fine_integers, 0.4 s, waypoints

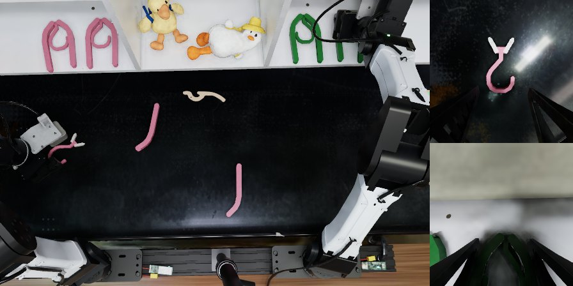R 574 -362 107, 74 1 -68, 0 -100 -2, 67. L 254 371 42, 13 -23 -96, -76 -64 5, 68. Camera 67 -9 891, 24 -2 -97, -2 -100 1
57405,-36231,10730,-28614,150,-12585,6718,25428,37096,4157,26922,-12419,3333,6795

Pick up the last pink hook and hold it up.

57587,-36342,10848,-28632,157,-12634,6610,25621,36167,5377,24309,-11785,8562,6802
